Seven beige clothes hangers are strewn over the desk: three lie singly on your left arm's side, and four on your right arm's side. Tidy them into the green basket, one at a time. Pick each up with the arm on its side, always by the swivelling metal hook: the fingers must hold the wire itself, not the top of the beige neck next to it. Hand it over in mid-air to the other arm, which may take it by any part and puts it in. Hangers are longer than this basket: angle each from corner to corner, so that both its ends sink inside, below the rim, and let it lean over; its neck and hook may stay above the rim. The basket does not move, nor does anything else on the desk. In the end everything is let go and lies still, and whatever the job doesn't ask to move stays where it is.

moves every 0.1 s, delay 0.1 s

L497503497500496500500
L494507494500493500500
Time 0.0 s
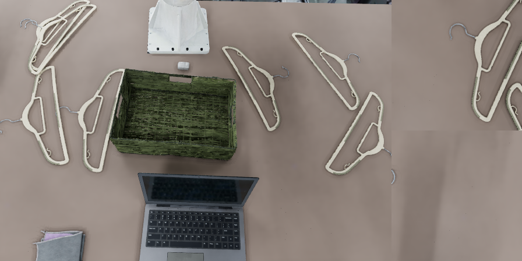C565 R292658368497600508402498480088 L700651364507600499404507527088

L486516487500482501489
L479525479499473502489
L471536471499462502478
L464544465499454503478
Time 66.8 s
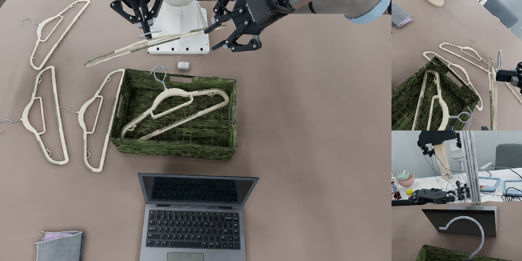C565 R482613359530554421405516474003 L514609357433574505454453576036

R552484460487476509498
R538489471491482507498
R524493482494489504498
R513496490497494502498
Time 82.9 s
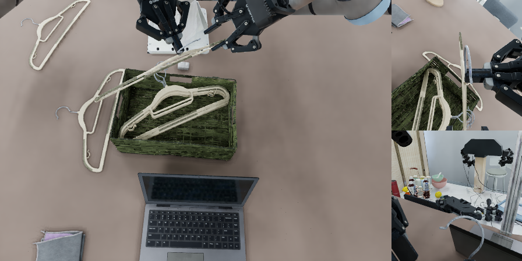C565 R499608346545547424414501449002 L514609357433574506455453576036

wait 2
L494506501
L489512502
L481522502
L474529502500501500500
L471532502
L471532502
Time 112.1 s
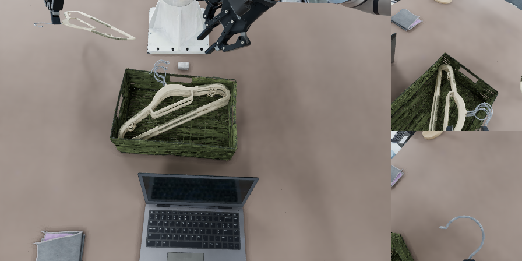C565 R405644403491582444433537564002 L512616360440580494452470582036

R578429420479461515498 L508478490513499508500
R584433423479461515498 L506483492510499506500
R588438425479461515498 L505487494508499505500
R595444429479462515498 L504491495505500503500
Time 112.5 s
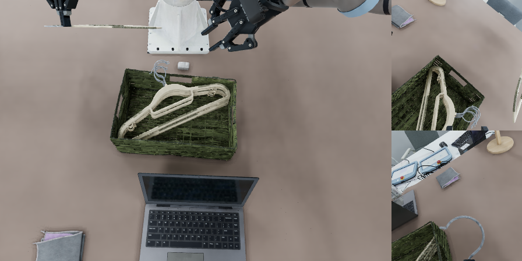C565 R424628383503572430412535532002 L513611358435576503453457578036

R600448432479463515498 L503493496504500502500
R606455437480464515498 L503496497
R610460440480464514498 L502497497
R615467445481465514498 L502498498
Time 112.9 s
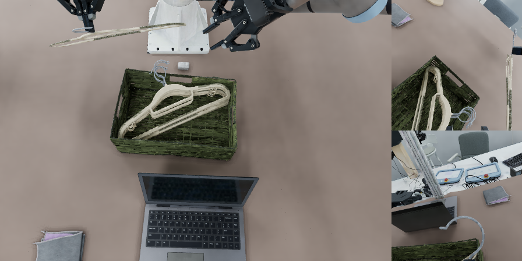C565 R447616367518561423403526498002 L514609357433574506454453576036

R618473450482466513498 L501499498
R614480457483469512498 L501499498
R609485463484472511498
R593490471487477509498
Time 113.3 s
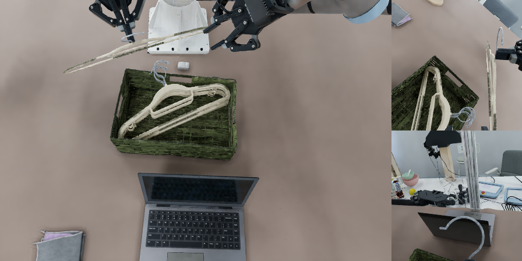C565 R474610354534552422406513468002 L514609357433574506454453576036

R578493477489481507498
R558496484493487505498
R541497489495491504498
R526498493497494502498
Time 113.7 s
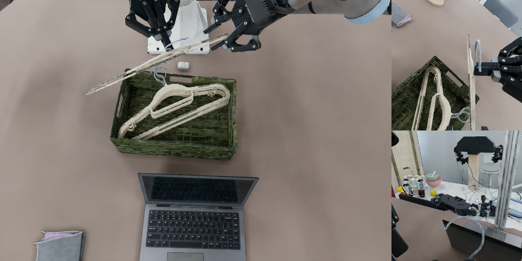C565 R494608348543548424412503452002 L514609357433574506454453575036

R515499496498497501498
R508499497
R504500498
R502500499
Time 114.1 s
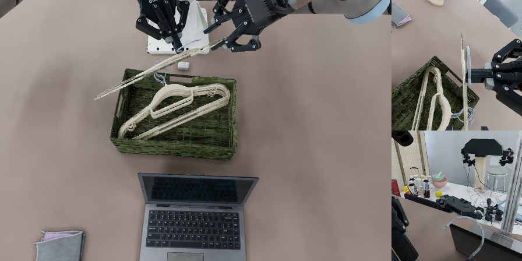C565 R499608347545547424414501449002 L514609357433574506454453575036

hold
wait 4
L495506502
L489512503
L481522504500500501500
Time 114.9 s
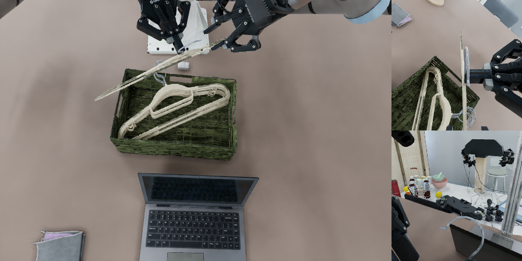C565 R499608347546547424414501449002 L514609357433574506454453576036

L474529504
L471532503
L471532503
L477525502500500501464
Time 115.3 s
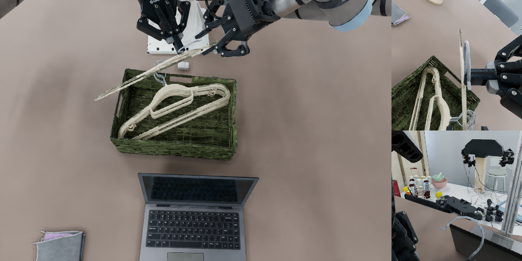C565 R499608347546547424414501449002 L509615358433574506455453576036

L483518501500500501464
L490511501500500500464
L494506500
L497504500500500500477
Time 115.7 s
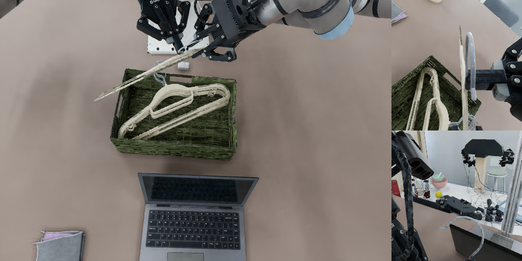C565 R499608346545547424414500449002 L504620358432573506455453576016

L498502500500500500492
L499502500500500500495
L499501500500500500495
hold
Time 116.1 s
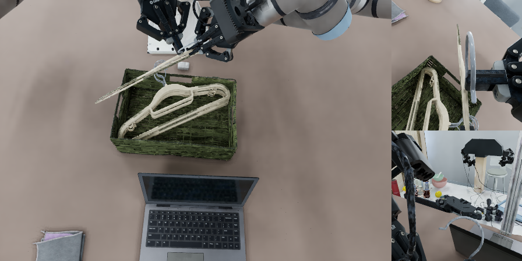C565 R499608346545547424414500449002 L504620358432573506455453576005

hold
hold
hold
R500499500500500500534
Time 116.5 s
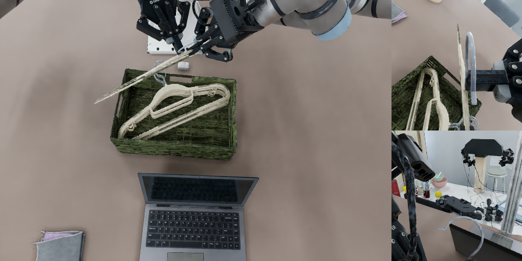C565 R499608346545547424414500449002 L504620358432573505455453576005

R500499500500500500534
R499498502500500500534
R498497503500500500534
R489491514500500500526
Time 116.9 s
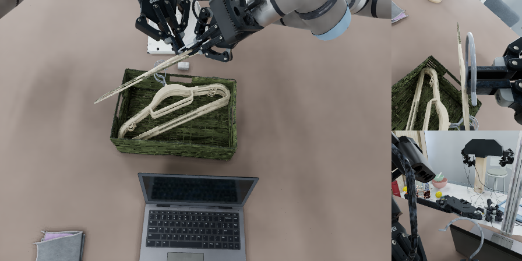C565 R499607347546547424414501449018 L504620358432573506455453576005

R481486524500500501510
R463484529500500501505
R447482529500500501505
R424486518500500501516 L501501500499501499496
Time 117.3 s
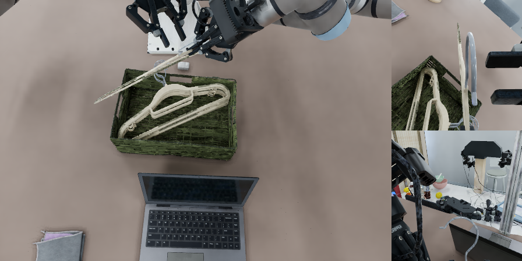C565 R495604351546546424414501449036 L504620358432573506455453576005

R407491507500500501516 L501502500498501498496
R392495497500500501524 L502506500493502493496
R383497489500500500521 L503509501488503489496
R378498486500500500527 L504521501482505483496
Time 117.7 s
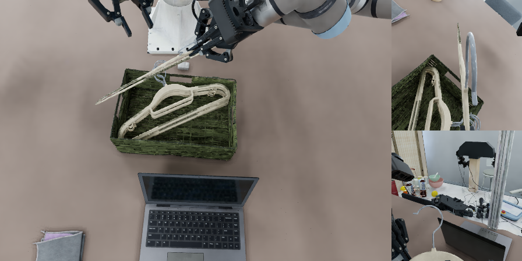C565 R474602354546547424414501449049 L504621358434575505454455577005

R375499484500500500521 L505530502477506478496
R378499484500500501531 L506539502476507477496
R382499485500500501525 L506545502476507477496
R399499488500500501520 L506543502480506481496
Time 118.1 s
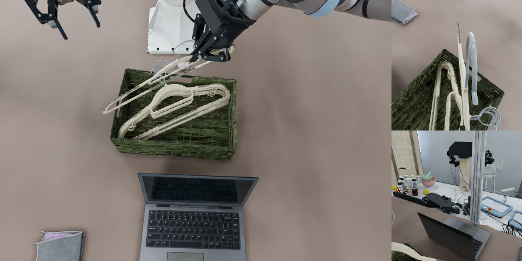C565 R445601351546546424414501449070 L505628358447584493452477585005

R415499490500500501515 L505538502484505485496
R437501493500500501508 L504530502489503489496
R455502494 L503522501492502493496
R471503496 L502514501495501496496
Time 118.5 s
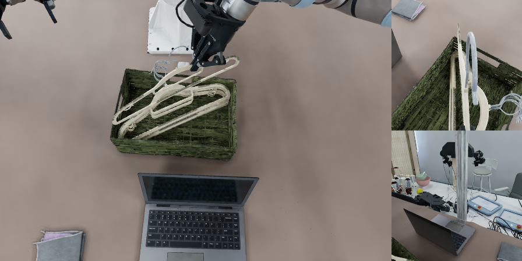C565 R423600348546546424414501449088 L506637358458589483454496589005

R483503498 L501508501497500498496
R490503498 L501505501
R495503499 L500502501
R497503499
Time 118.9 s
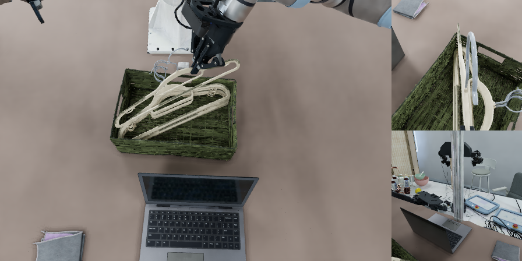C565 R418600348546546424414501449088 L506640359460589480455500589005

R498503499
R498503499
R499502499
R499502500
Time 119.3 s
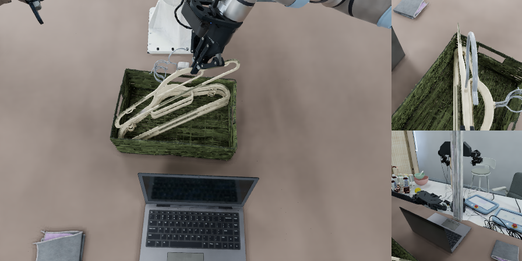C565 R418601348546547424414500449088 L506640359460589479454500589005

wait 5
L498507499501501499496
L497515498501502498496
L493526496502502498496
L490534494502503498496
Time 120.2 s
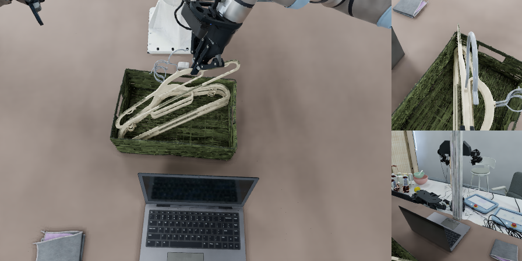C565 R418601348545547424414500449088 L506641359461590480455500589005

L487538493
L486540493
L490538495499501501496
L494537498498500502496
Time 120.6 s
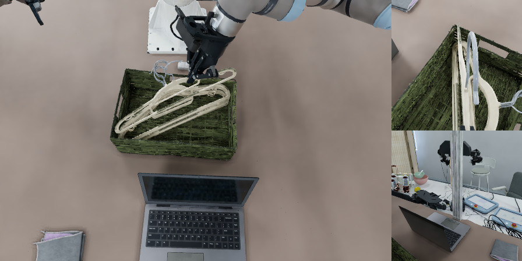C565 R418601348545547424414500449088 L504650357461590482457499590005

L496533502492500500496
L498531507487500498496
L498528512480501494496
L497526516475501491496
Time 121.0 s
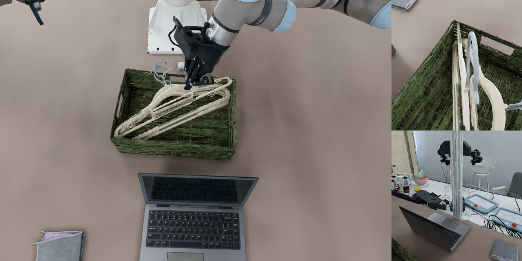C565 R418601348545547424414500449088 L502658357461589477457504590005

L495524519471501489496
L495523520469501488496
L495522520469501488496
L495520520470501488496
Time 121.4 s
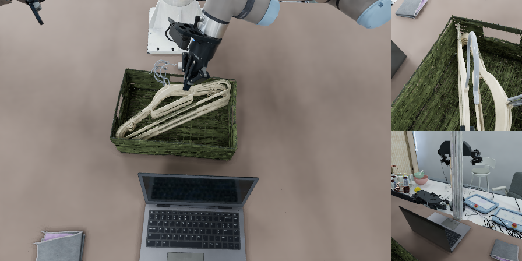C565 R418601348545547424414500449088 L501665361468585458459528587005

L495515516476501491496
L497512513481501493496
L498508508488501495496
L499505505493501497496
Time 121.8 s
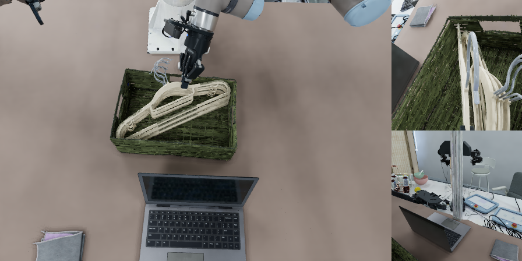C565 R418601348545547424414500449088 L500668365473576440462549579005

L500504503496500498496
L500503501
L501502500
hold
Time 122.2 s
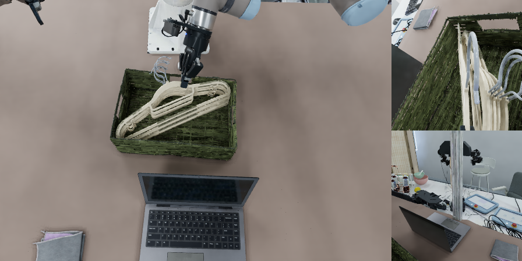C565 R418601348545547424414500449088 L500669366474573437463553577005

hold
hold
L500500500500500500514
L500500500500500500514
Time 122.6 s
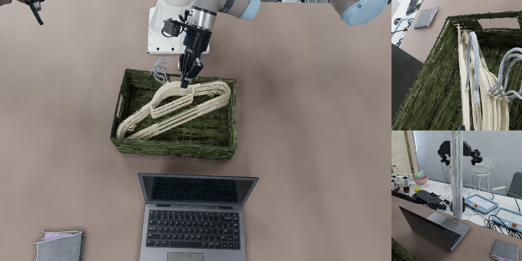C565 R418601348545547424414500449088 L500669366475573437464553576005

L500499501501500500514
L500499501501500500514
L502492507
L504485512
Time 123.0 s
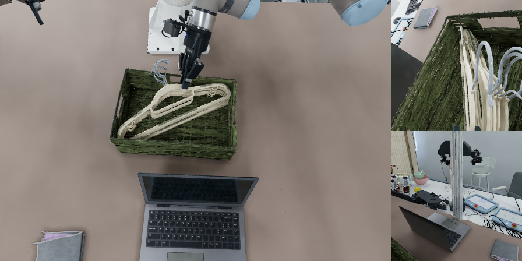C565 R418601348545547424414500449088 L500670366475573437464553576019

L506475517
L507467520
L508448520
L508432521
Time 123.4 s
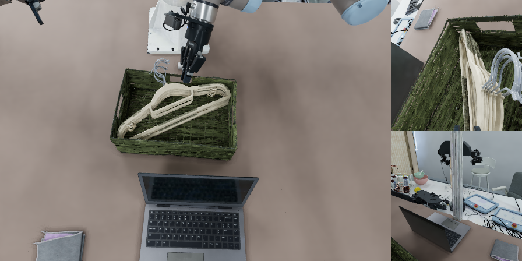C565 R418601348545547424414500449088 L501665370475574437464553577019

L510417526499500500537
L513406532499500500537
L513411534499500501540
L514419534500500501540
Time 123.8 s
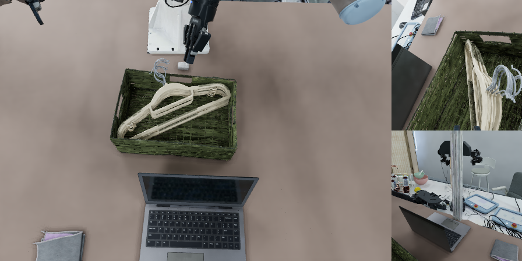C565 R418601348545547424414500449088 L504647376475574437464553577025

L512438528500500501540
L509455521500500500540
L506471513500500500530
L503483507500500500530
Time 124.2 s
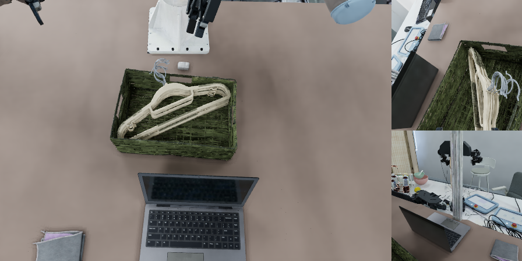C565 R418601348545547424414500449088 L507630383475574437464553577064

L501490504500500500519
L500495502500500500505
L500497501
L499498500
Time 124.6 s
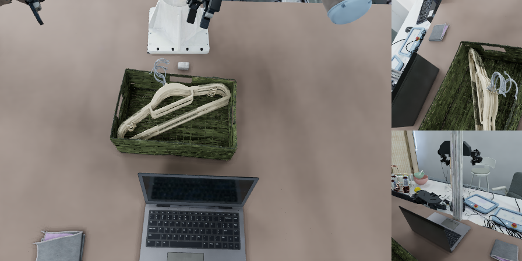C565 R418601348545547424414500449088 L507628384475574437464553577088

hold
hold
hold
hold
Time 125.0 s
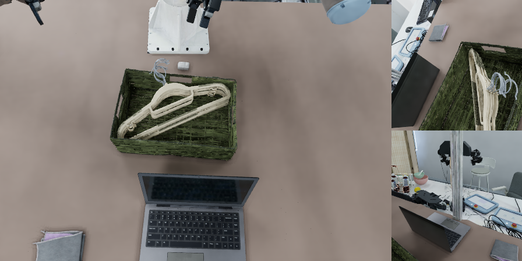C565 R418601348545547424414500449088 L507627384475574437464553577088

hold
hold
hold
hold
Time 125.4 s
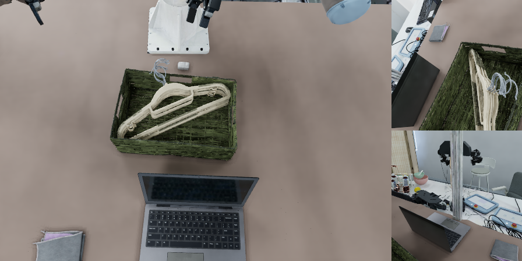C565 R418601348545547424414500449088 L507627384475574437464553577088

hold
hold
hold
hold
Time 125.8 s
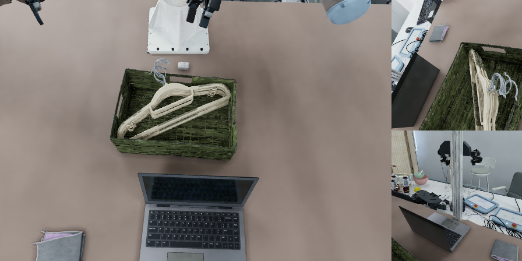C565 R418601348545547424414500449088 L507627384475574437464553577088

hold
hold
hold
hold
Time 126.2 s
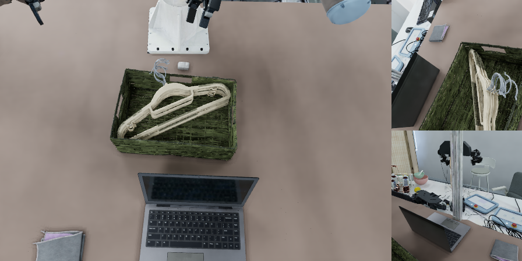C565 R418601348545547424414500449088 L507627384475574437464553577088

done
